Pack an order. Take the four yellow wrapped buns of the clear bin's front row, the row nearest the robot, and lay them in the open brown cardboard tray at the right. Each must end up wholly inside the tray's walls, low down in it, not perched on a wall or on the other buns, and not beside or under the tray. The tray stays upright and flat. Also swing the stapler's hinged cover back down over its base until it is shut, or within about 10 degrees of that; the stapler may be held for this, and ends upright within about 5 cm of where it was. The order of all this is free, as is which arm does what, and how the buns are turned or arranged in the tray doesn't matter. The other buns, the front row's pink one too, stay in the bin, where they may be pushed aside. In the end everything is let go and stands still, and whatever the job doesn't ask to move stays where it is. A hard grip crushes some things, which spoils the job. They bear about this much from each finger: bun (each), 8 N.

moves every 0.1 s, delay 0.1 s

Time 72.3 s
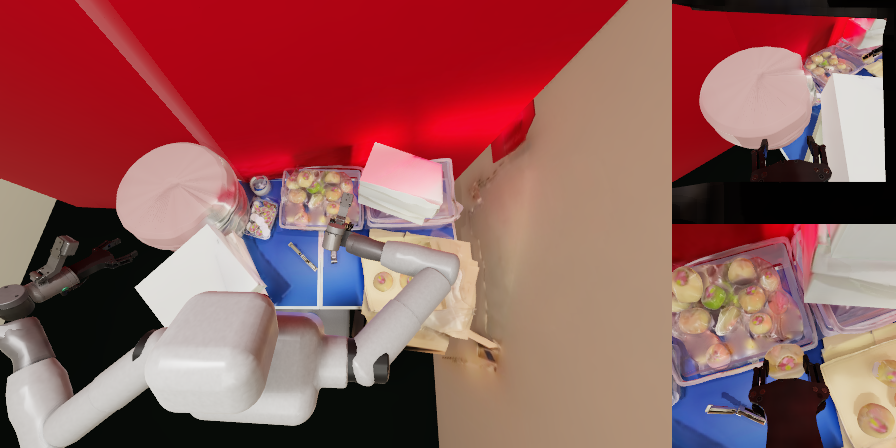C572 R505749330513587548597500475059e566663268 L324702295541561568586500448072e342666184

R536465468
R537465468
R522479482
R507492495
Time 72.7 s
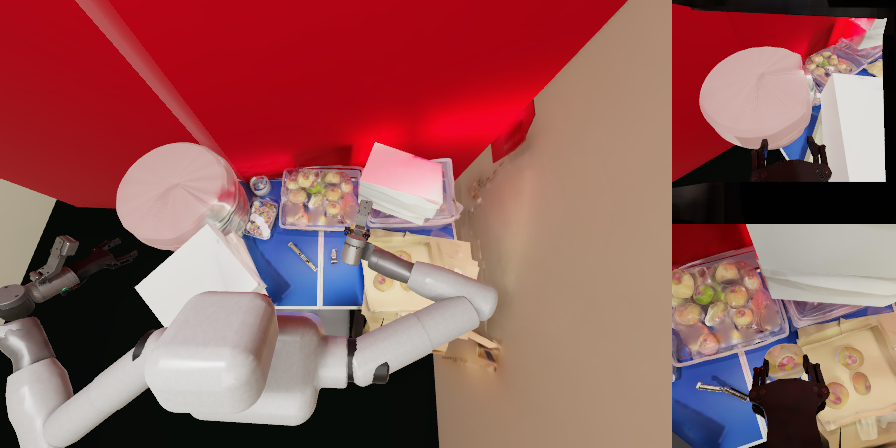C572 R520735317513587548597500475059e579655250 L324702295541561568586500448072e342666184

hold
hold
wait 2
R506511498500502501500e501502497
R523539490500507501500e504507490
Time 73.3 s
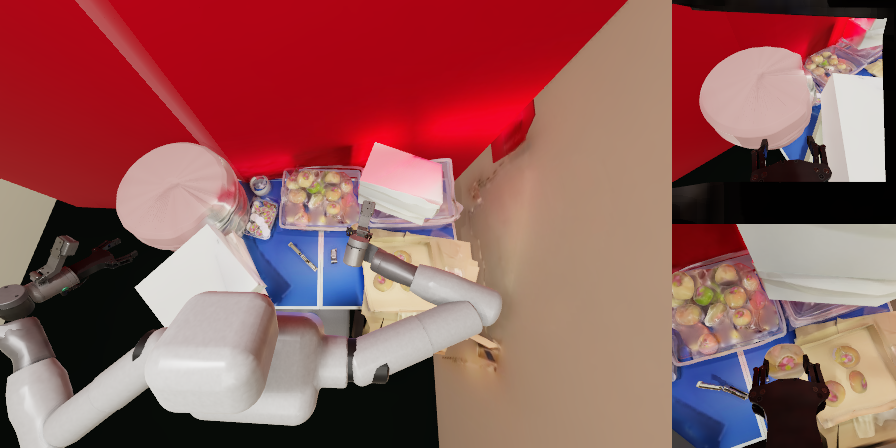C572 R520735317512587549597500475059e580655247 L324702295541561568586500448072e342666184

R543571473498511501500e506511482
R554586454497510500500e507511477
R553576447497507498500e506509477
R536551455497504498500e504506484
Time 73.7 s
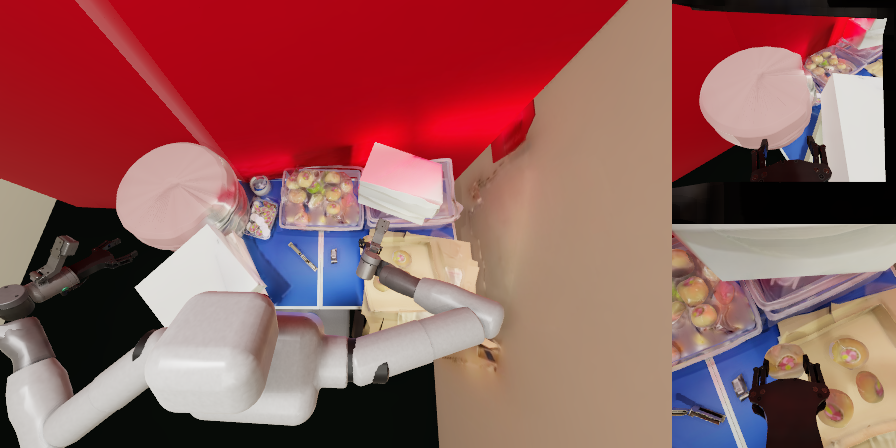C572 R536760308517586548593502464059e582658241 L324702295541561568586500448072e342666184

R516523477e501503494
R504507493
hold
hold
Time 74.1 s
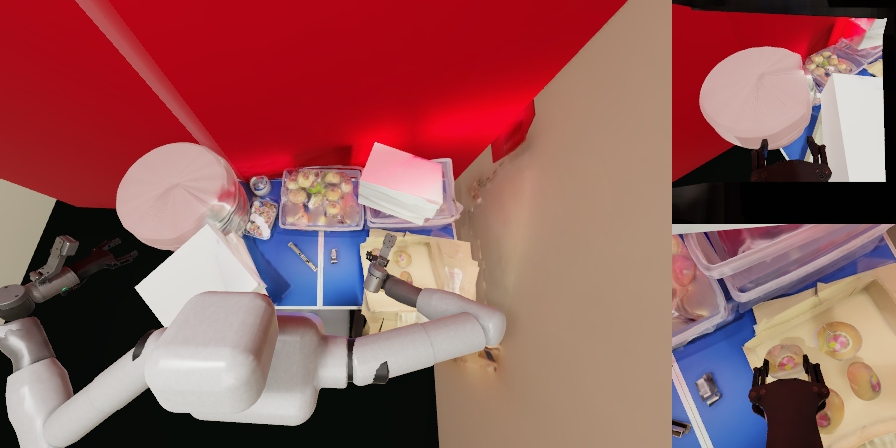C572 R543769299519587546592500462059e583659238 L324702295541561568586500448072e342666184

hold
R500506500
R500512500
R499516498
R499516498
R499516498
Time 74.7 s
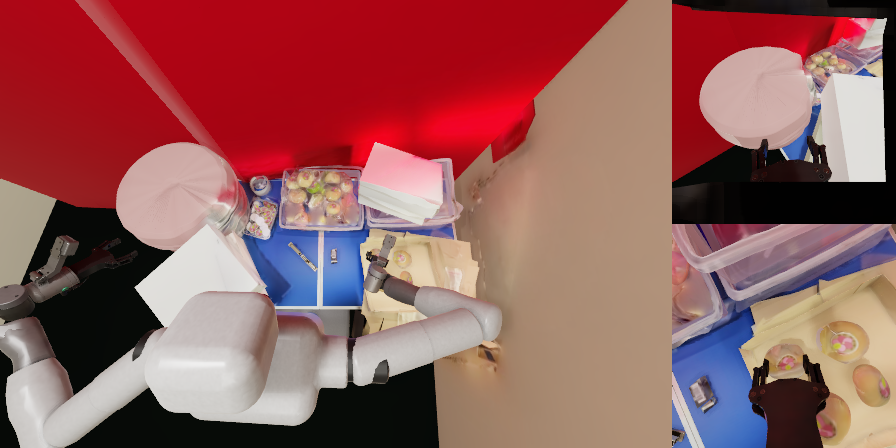C572 R543773300519586547592501461059e582661241 L324702295541561568586500448072e342666184

R500515498
R500509498499499500512
R499504498499500500512
R499502498500500500508
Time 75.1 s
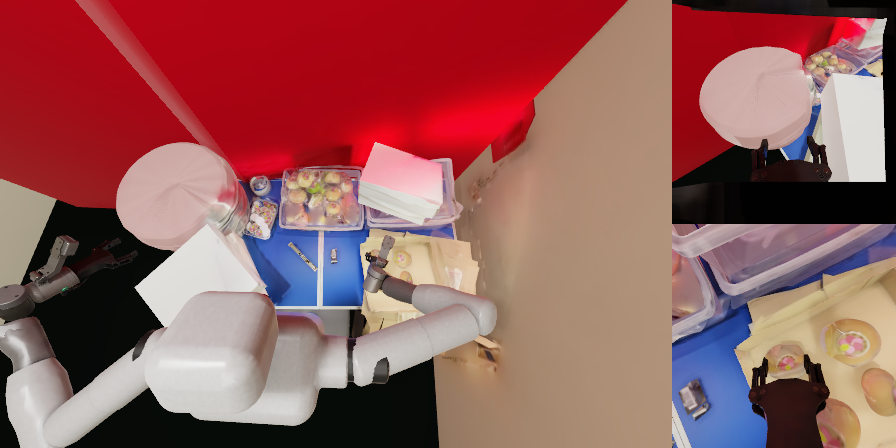C572 R543777300519587546592500462069e581663243 L324702295541561568586500448072e342666184

hold
R500501498
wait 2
R500477499
R500452499
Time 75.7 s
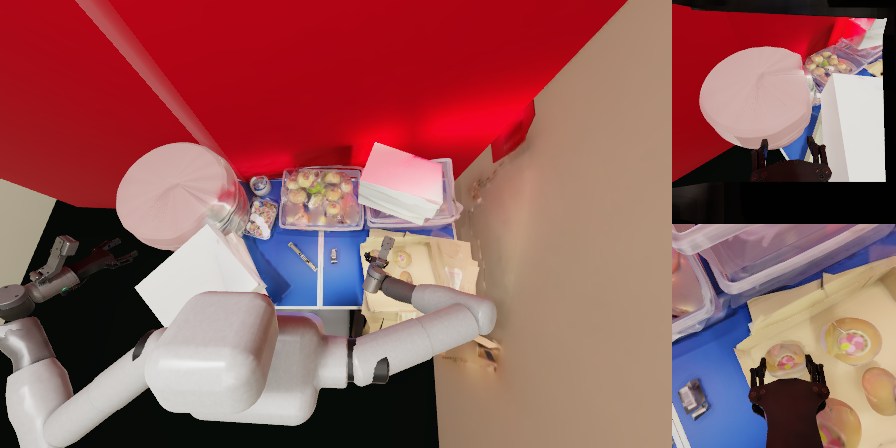C572 R543776299519587546592500462070e581662243 L324702295541561568586500448072e342666184

R489449521501500500466
R477457539502500500466
R470460547503499500477
R471461545502499501494
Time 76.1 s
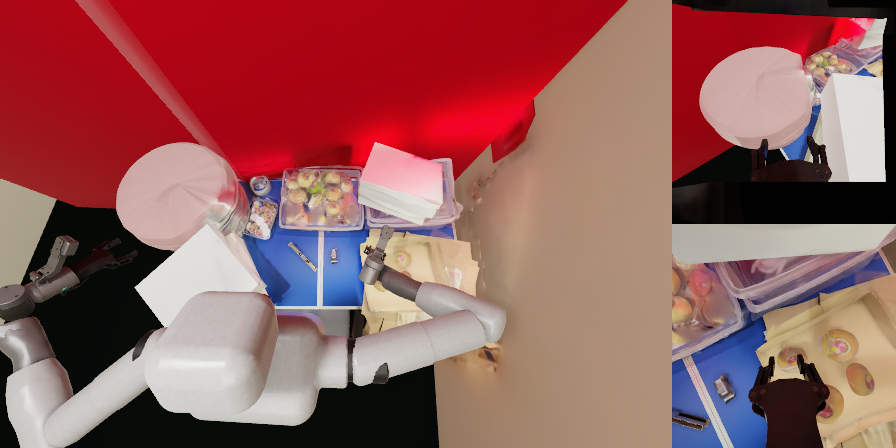C572 R538760306520587545592499461039e582657241 L324702295541561568586500448072e342666184

R472461546
R473460547
R483475530
R494489513
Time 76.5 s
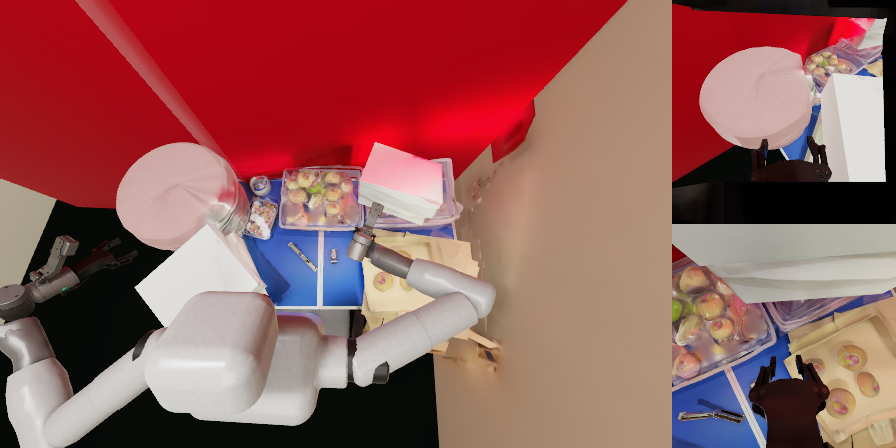C572 R527746322519587545592500462036e577656253 L324702295541561568586500448072e342666184

R501499501
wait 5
R495500503500498499500e497500505
R479504508499490499500e492502514
R457509514498481499500e484505526
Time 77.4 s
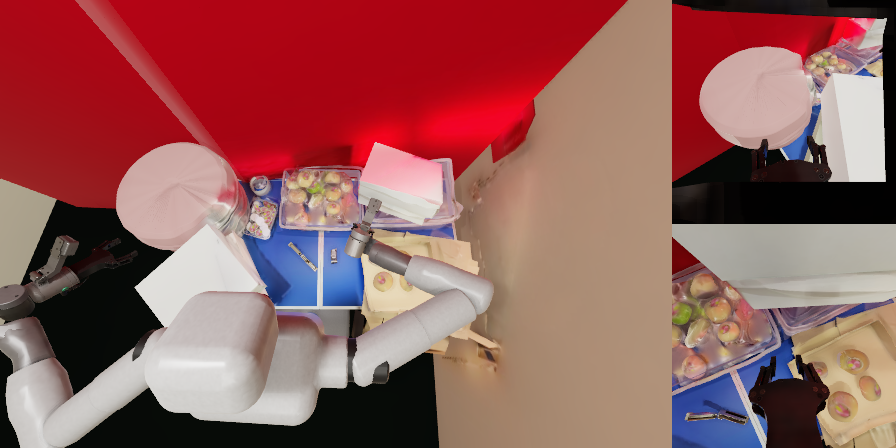C572 R524745325518587546594500465036e575655256 L324702295541561568586500448072e342666184

R438515514496473499500e475507535
R421519509495467499500e467509541
R411522501493464499500e459511543
R406523490492462499500e452513542
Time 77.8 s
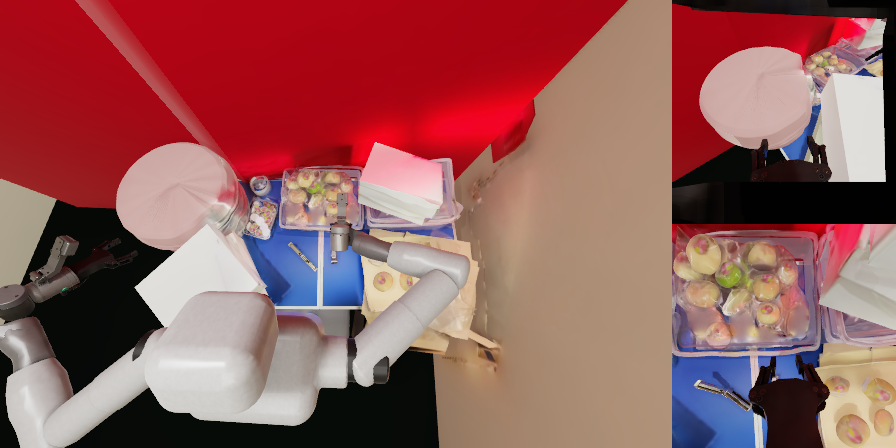C572 R497751329500590545600497507036e564658270 L324702295541561568586500448072e342666184

R408522479491463498500e447513538
R415520469490465497500e446513532
R425516465491469497500e448512525
R440513466492475497500e454510518
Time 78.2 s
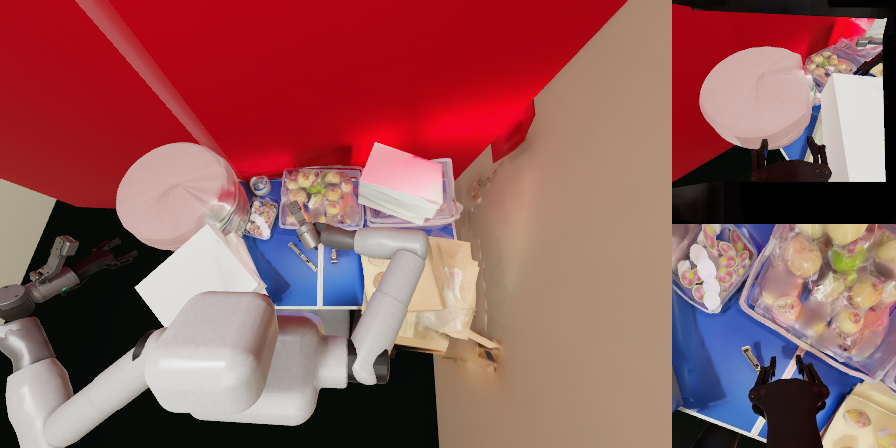C572 R462760319484595527582497557036e544663284 L324702295541561568586500448072e342666184

R457509471494481498500e465508511
R475505482497489499500e479505506
R489502492498496500500e491502502
R497501497
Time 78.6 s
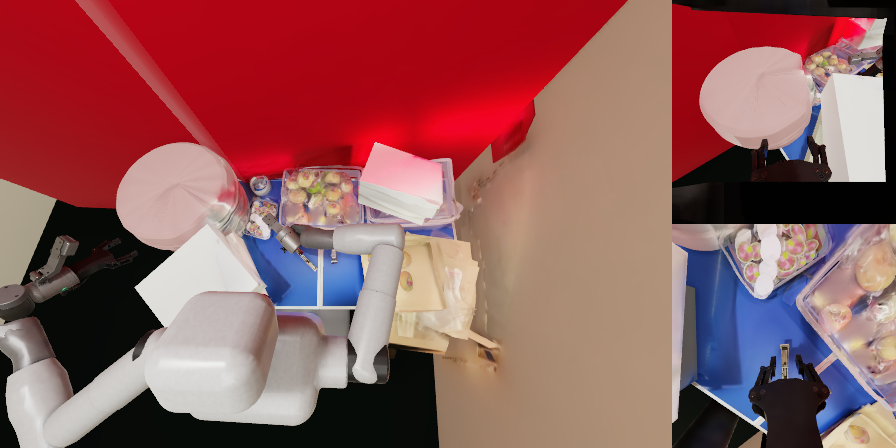C572 R447763310482597517567500575036e532665289 L324702295541561568586500448072e342666184

hold
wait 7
R499506501
R498512503
R498515502
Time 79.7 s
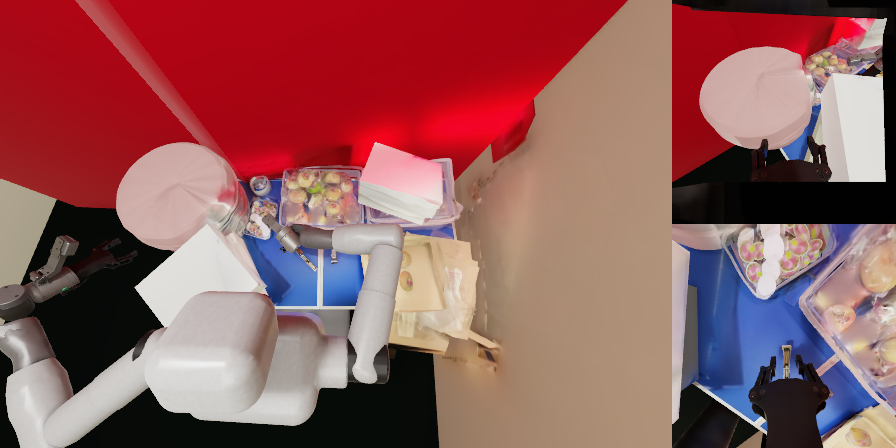C572 R446764310481597516566501575036e531666289 L324702295541561568586500448072e342666184

R498515501
R498515502500501499500
R498516502
R498516502
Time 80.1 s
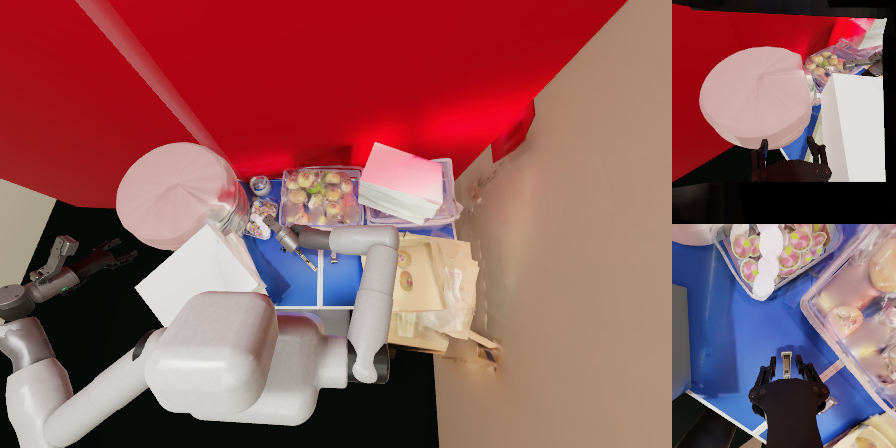C572 R445770311482597516567500574036e528669289 L324702295541561568586500448072e342666184

R499513501
R499507500500501500495
R499502500500501500495
R500501500500500500490
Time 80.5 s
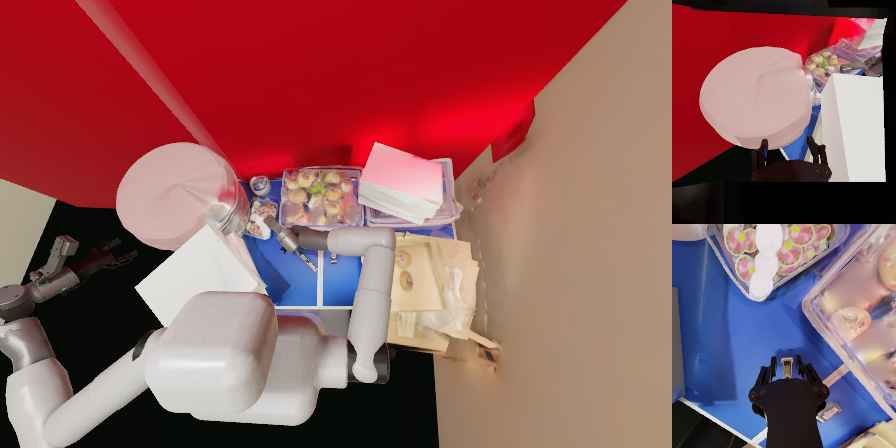C572 R445774311482597516567500574032e527672288 L324702295541561568586500448072e342666184

R500500500501500500490
R500500500501500500490
R500501500500500500490
R501501500500500500490
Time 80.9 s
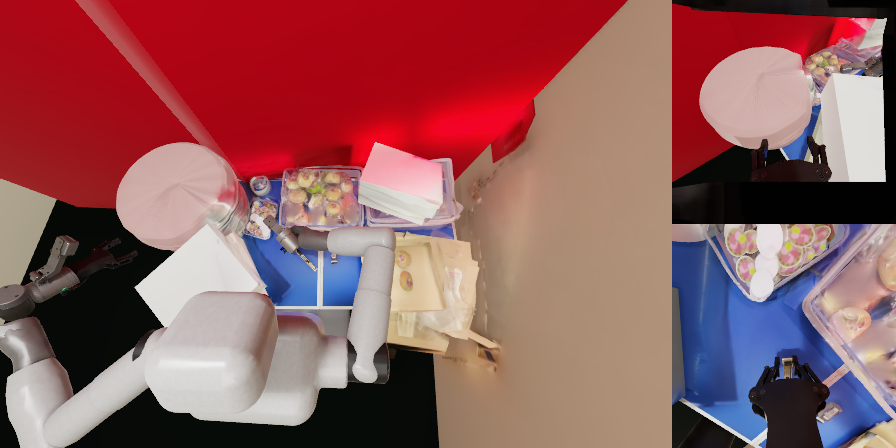C572 R444774311482597516567500574019e527672288 L324702295541561568586500448072e342666184

R501501500500500500491
R500500500500500500492
R500500500500500500495
R500500500500500500495
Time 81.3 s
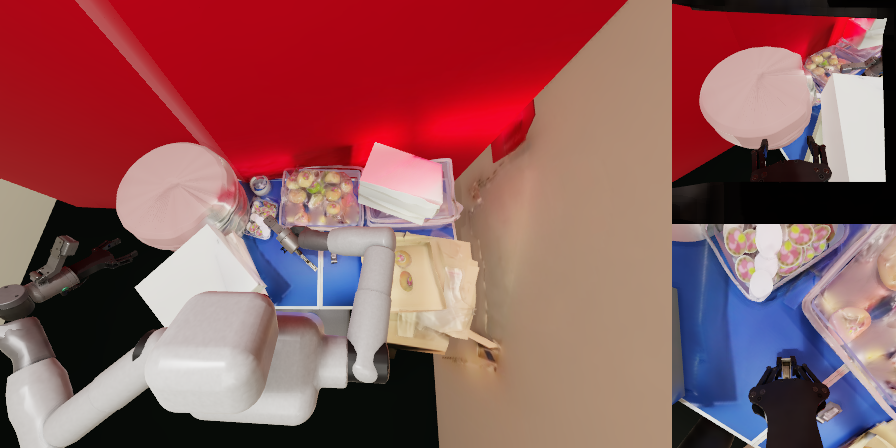C572 R445774312482597516567500574016e528672288 L324702295541561568586500448072e342666184

R501496499505500505505
R502492498510500511500
R505492494511500513500
R505492493510500512500
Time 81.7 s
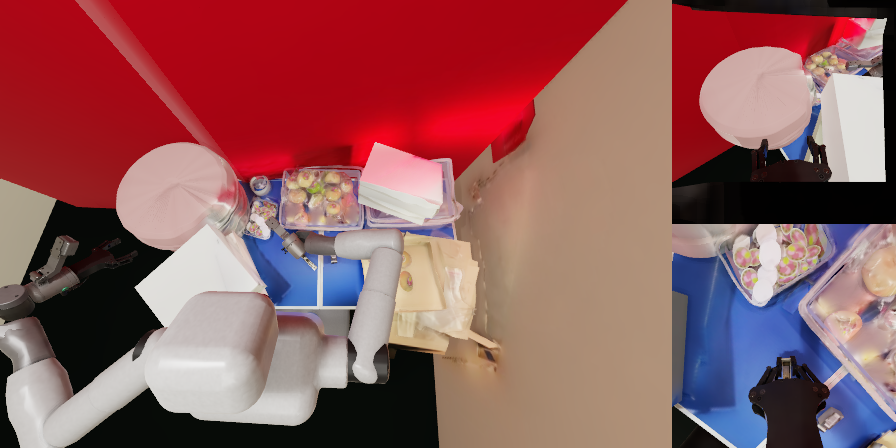C572 R445771312472592527567499574016e534672286 L324702295541561568586500448072e342666184

R505492492510500512500
R505493492510500513500
R507494491510500513500
R507495491510500512500
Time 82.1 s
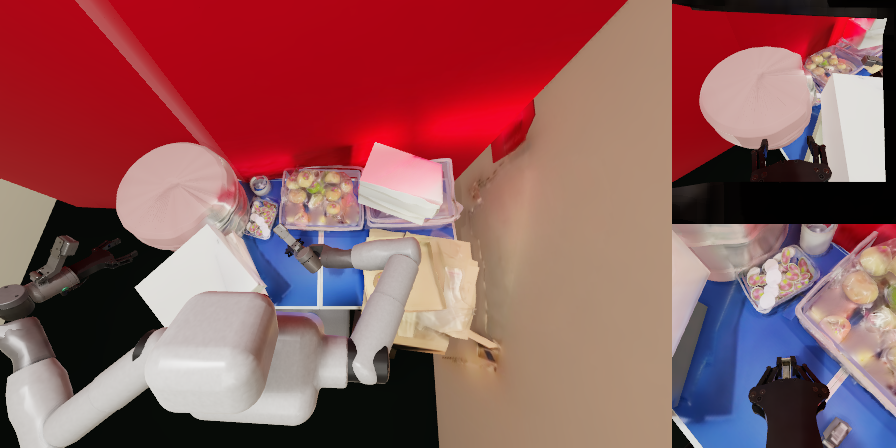C572 R446767311455579542567499574016e546674281 L324702295541561568586500448072e342666184

R507496491510500512500
R507496491510500512500
R509497491510501512500
R509498491510501513500
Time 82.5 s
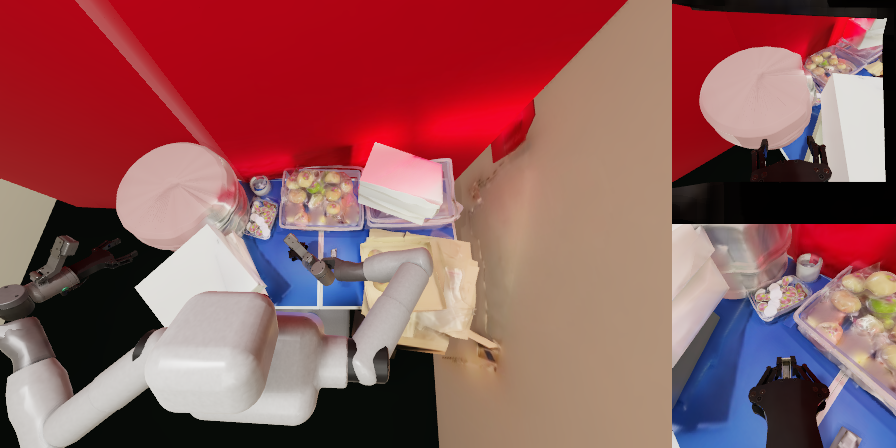C572 R448764308441561554567499574016e554678274 L324702295541561568586500448072e342666184

R510500491510500512500
R510501492510500511500
R510502493511501512500
R511503493511501512500
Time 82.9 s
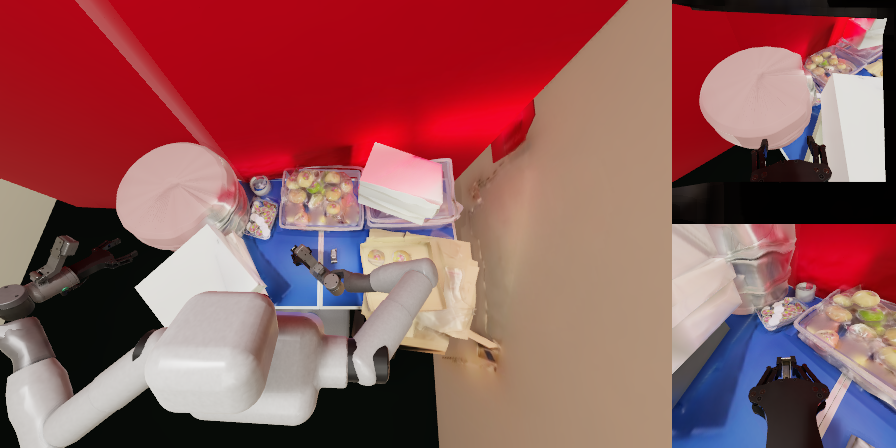C572 R451761305431538562567500574016e557684268 L324702295541561568586500448072e342666184

R511505492510501511500
R510504493510501512500
R509506492506501507500e500517484
R510508492e505507487
